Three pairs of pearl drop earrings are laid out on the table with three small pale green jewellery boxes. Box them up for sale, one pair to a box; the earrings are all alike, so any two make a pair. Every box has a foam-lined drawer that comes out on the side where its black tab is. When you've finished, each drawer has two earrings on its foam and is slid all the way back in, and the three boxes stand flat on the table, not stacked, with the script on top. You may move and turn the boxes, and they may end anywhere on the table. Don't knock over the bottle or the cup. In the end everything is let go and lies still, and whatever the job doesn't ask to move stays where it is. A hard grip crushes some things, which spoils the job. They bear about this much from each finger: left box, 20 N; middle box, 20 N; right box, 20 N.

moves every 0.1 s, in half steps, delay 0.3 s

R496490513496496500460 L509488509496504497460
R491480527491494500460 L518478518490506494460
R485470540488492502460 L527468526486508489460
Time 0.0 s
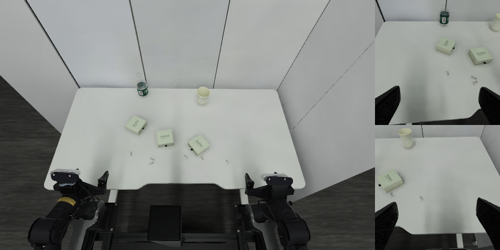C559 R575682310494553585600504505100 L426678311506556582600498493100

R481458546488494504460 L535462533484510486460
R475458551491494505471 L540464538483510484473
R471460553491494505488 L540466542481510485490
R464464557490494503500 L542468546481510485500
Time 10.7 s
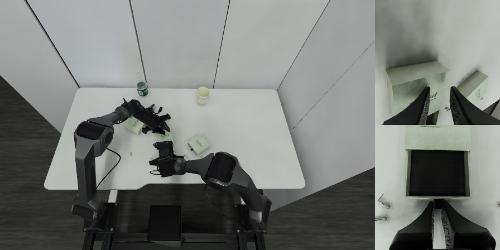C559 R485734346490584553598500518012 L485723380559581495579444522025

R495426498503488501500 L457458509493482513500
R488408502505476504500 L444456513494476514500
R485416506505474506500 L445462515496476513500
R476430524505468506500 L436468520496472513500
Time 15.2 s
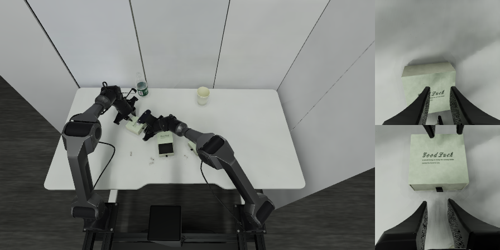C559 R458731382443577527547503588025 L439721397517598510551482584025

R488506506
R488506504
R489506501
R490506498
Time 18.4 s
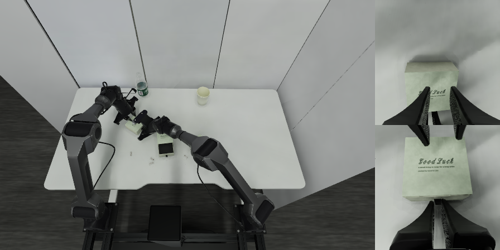C559 R453734383448578535557502582008 L439721397517598510551482584025

R483502489501538502500
R482500491502538504500 L506502503
R481500494502538504500 L510506506
R486500498502524504500 L508514507
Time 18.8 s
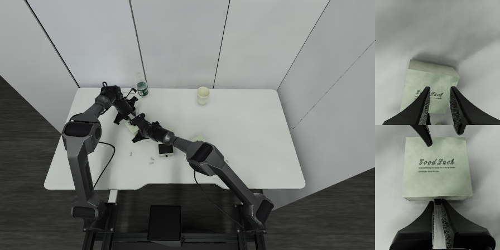C559 R451734380457578545573500568008 L439721397517598510551482584025

R492500502501512502500 L508524507
R494500505 L508526503
R495500507 L506524499
R495500507 L505522497
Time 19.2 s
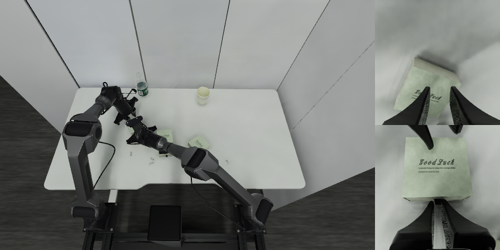C559 R448734378467578553584499554008 L439723397517598509550484585025

R495502507 L505522497
R497500506 L505520497
R497500506 L506524495
R496500505 L505524493
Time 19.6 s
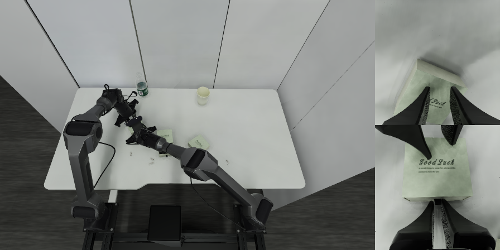C559 R448734378468578553585499553008 L439725396517598509550484585025

R495500503 L505524493
R496500500 L507524492
R496500500 L507524492
R496500502 L507524492
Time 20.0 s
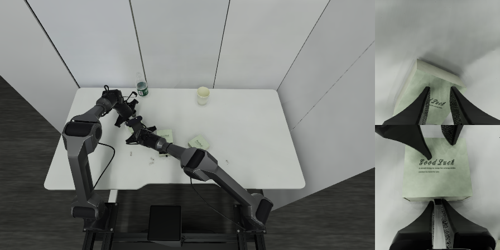C559 R448734378467578553585499553008 L439725397517598512550481585025

R496500500 L507524492
R496500500 L507524492
L507524492
L507524492
R506502486 L507524492
R517502468 L507524492
R526504459 L507524492
R531504455 L507524492
R528504458 L507524492
